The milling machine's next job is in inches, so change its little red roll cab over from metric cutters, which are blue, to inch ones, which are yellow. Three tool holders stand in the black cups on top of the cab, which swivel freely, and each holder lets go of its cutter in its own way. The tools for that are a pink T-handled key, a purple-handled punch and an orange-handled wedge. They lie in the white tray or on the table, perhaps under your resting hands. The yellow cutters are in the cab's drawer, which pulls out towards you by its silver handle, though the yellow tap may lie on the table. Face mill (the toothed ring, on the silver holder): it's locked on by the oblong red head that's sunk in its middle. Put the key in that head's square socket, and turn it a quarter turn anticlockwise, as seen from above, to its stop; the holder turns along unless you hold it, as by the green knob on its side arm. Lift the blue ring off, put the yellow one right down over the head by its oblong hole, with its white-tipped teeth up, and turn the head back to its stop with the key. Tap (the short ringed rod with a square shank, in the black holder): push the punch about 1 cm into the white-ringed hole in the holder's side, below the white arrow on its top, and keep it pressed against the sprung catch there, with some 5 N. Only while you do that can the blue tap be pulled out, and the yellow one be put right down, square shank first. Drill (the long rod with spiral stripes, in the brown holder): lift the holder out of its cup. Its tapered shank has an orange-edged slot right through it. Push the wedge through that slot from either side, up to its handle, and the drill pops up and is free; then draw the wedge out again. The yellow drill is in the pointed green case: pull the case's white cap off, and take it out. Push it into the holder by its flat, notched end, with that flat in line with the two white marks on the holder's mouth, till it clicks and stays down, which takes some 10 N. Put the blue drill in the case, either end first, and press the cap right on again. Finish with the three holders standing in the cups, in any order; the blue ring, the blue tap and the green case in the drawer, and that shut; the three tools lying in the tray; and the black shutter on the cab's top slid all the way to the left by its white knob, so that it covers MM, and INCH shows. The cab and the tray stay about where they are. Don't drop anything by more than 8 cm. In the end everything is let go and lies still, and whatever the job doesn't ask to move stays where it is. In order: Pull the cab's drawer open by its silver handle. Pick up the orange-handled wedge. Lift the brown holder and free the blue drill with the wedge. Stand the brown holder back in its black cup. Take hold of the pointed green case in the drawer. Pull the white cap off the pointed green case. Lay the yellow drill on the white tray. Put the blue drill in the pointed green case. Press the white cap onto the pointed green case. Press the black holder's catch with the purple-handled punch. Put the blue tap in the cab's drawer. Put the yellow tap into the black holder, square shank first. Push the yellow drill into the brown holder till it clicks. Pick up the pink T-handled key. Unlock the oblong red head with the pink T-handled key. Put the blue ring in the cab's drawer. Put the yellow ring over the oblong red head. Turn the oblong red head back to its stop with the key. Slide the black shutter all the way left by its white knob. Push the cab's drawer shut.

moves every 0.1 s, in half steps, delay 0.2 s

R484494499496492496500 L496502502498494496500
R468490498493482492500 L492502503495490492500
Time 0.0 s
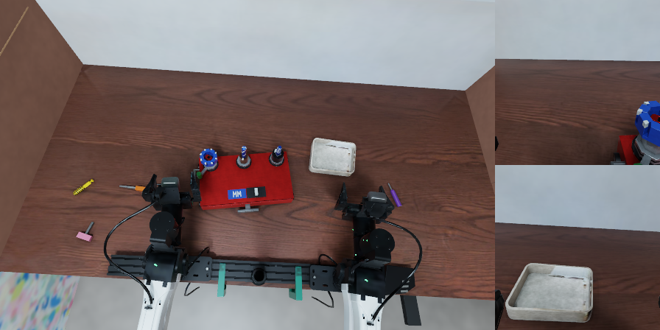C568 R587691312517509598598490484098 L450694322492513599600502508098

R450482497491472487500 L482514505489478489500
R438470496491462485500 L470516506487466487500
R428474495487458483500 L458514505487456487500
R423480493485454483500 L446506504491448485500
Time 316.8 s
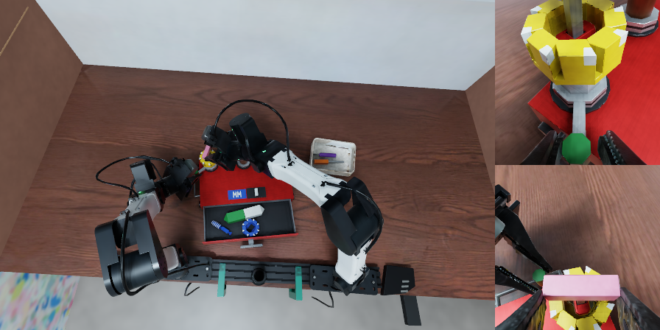C568 R475698342425560529536500593045 L464719333562552559568502427020

R500504494496546502490 L529494484500504494500
R501504492496538500490 L525496488500504494500
R501506492496540500490 L521498491500502494500
R504508494496544502490 L519498491
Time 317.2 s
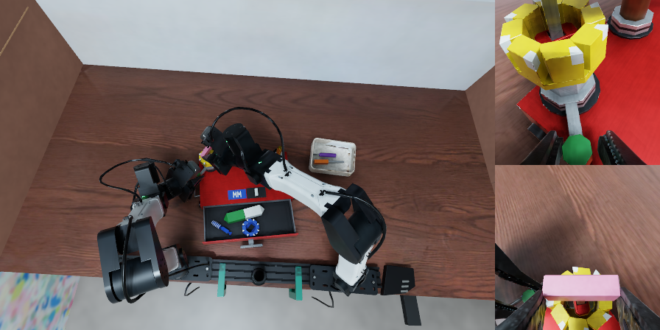C568 R474698343433560543555500584045 L466720332562551559569501427020

R508508495498542502490 L515498491
R512510499498538502490 L514496493
R512510497498526502490 L513496491
R512510497498518502490 L513496491
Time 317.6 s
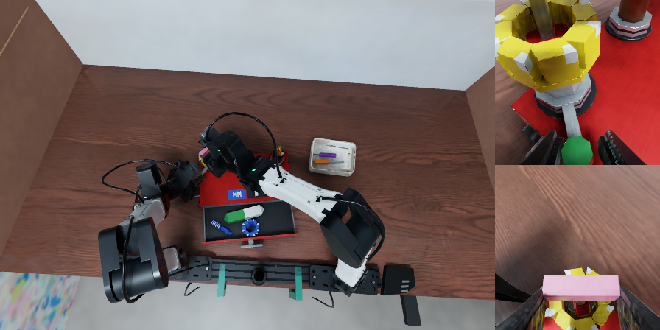C568 R474698343442561554568500573045 L466720332562551559569499428020

R512510497498512502490 L513496491
R510510495500510500490 L513496491
R510510495500510500490 L511496491500506496500
R510510495500510500490 L512496493500506496500
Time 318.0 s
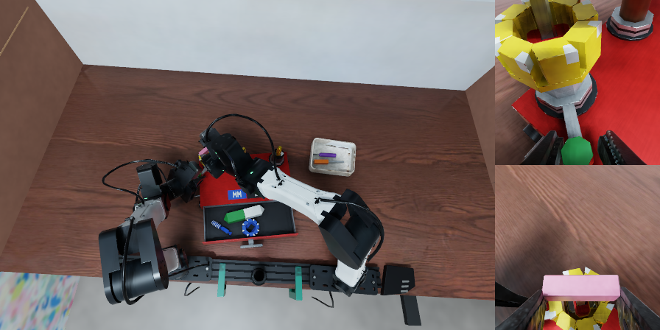C568 R474698343443561556571501571045 L467720332561551560570500428020

R510510495500508500490 L512496493500506496500
R508508495498508500490 L510494495502506496500
R508508495498506500490 L510494495502504496500
R508508495 L510496495500504496500
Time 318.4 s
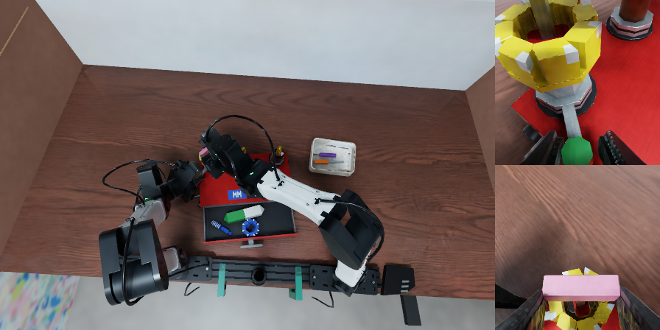C568 R474698343444560557572501569045 L467720332561551560570500428020

R506508498 L508496495
R504508498 L508496495
R504508498 L506496498
R504508498 L506496498
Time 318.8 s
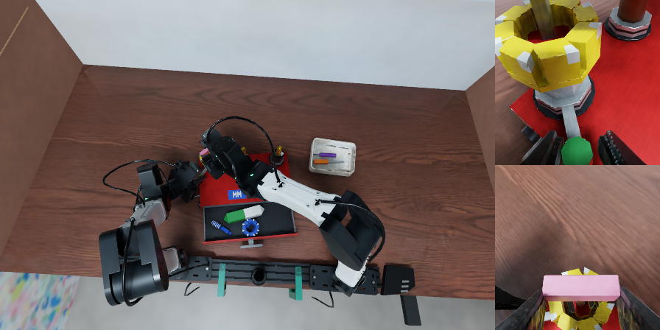C568 R475698342445560558573502568045 L467720332562551560570500428020

R504506498 L506496498
R502506498 L506496498
R502506498 L506496498
R502506498 L506496498
R502506498 L506496498
R502506498 L506496498
R502506500 L506496498
R502504500 L506496498
R502504498 L506496498
R500506498 L506496498
R500504500 L506496498
R500504500 L506496498
L506496498
R500498504502492500490 L504496496500504496514
R501492508502484500490 L502498494498502494514
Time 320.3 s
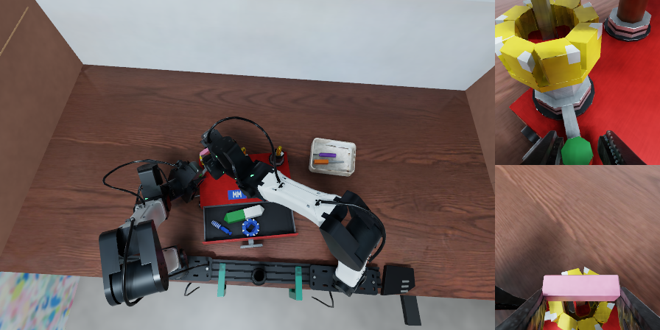C568 R475698342445560558574502568045 L467720332562551560569500428020

R501486510504478500490 L496490504504502498507
R494478506504470502490 L489482515510502501500
R492466505506472502490 L481472515512502503500
R488454503508476501490 L473464518516500503500
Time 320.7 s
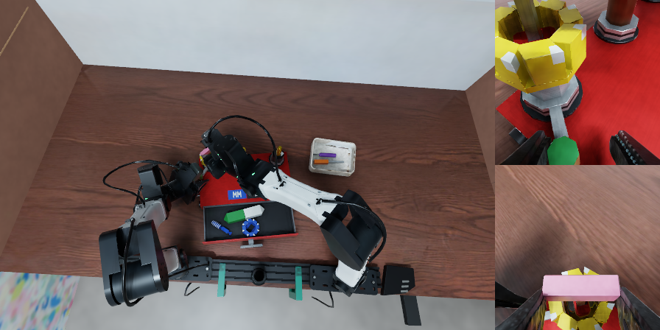C568 R475698343441560555570503572045 L469720330565550557567497426034

R488444505508486501490 L461456513516498503500
R490434507508496503490 L452450507516496505500
R493424512510498505490 L450460503514494507500
R497416518514500507490 L452472499513494511500
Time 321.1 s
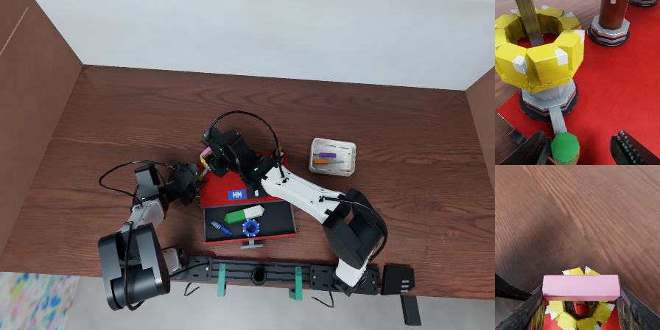C568 R476698342440563549566504575045 L467717327567548556566495425035

R506410524513506511490 L456484501507494512500
R514400525511510513490 L451490511507490518500
R531398520503520516490 L453490521509490519500
R547398517497530518490 L456490529511490521500
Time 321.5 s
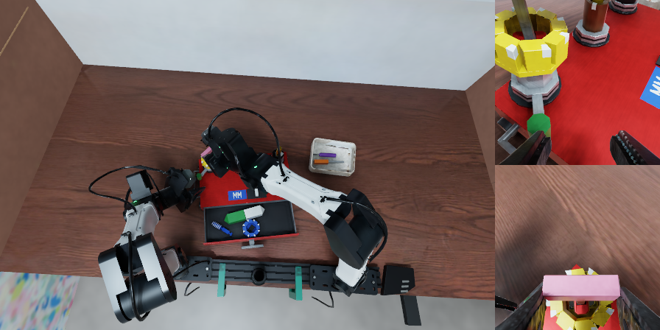C568 R476697341441565548568507573045 L467716321571546553564489424035

R556382522496538524490 L456490533509488521500
R558374530498544526490 L454492533507488520500
R556380534498546528490 L454492533507486520500
R552382535498546530490 L454494533507486520500
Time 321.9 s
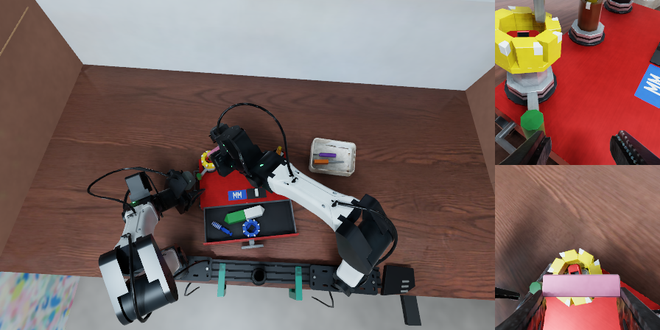C568 R484693339448571548579518559045 L467715321571546553563491423035

R552380535498546532490 L454494533507486520500
R554376535498546532490 L460496529505488518500
R550376533498544532490 L469504520503490518500
R548378533498542534490 L479508511499494516500
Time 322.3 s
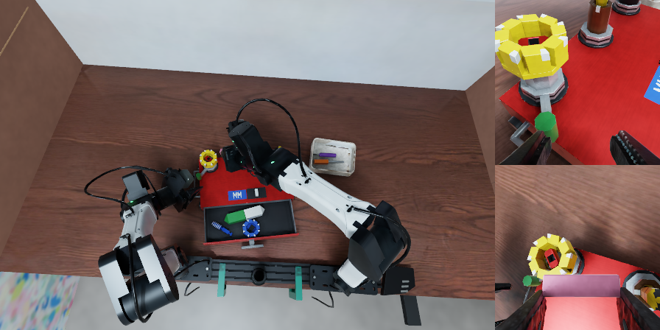C568 R494691339456576548589529534045 L464713324568547556566495425035

R548384529496540534490 L497508488497502516500
R548390527494540534490 L512506471497510516500
R544394527498536532490 L539500455497522516507
R540398527502534532490 L559498448497532516507
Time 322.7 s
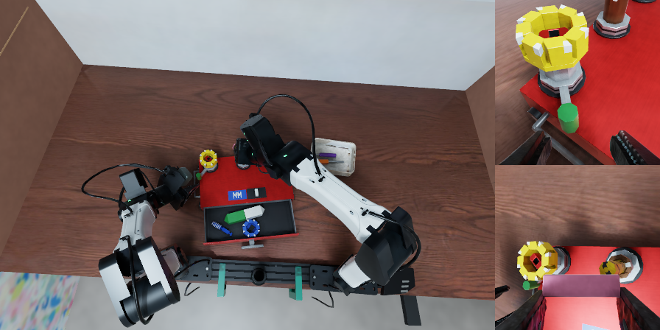C568 R504687340463580547592539506045 L462714323563553557567499426035

R532402526506526528490 L563498452499534514500
R532408526506524526490 L568498467497532514500
R534410526506524526490 L579502477493530512500
R536412526506524524490 L583502481487526511500
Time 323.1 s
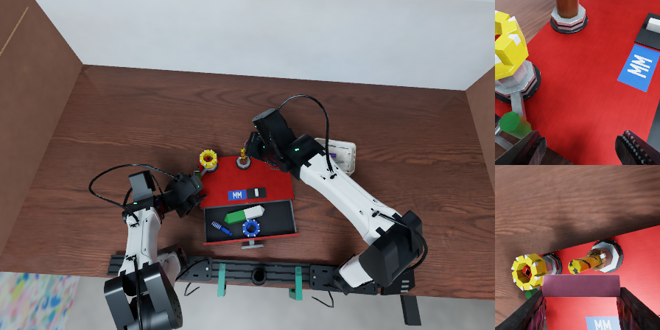C568 R511686341467583545588544483045 L471713316567559545553504415041

R538412528508524524490 L582504491483520511500
R538414528508524524490 L582504499483518511500
R538418528508522524490 L582508503481516513500
R538424530507522522490 L580512505481514515500
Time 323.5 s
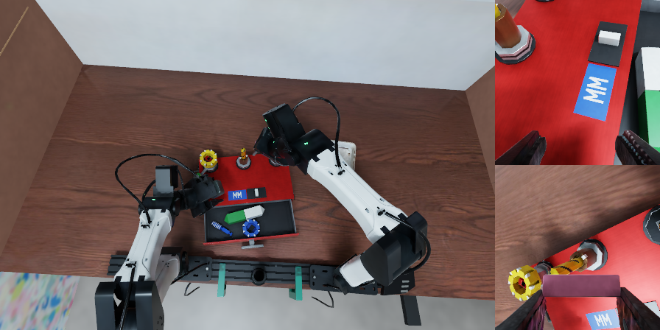C568 R519686341471586541582545464045 L486712314570564530535506406041

R540432529507522522490 L581510509483514517500
R540438529505522520490 L579508511487514517500
R546456527501522518490 L581510509489516515500
R550472525499522516490 L583512507489520515500
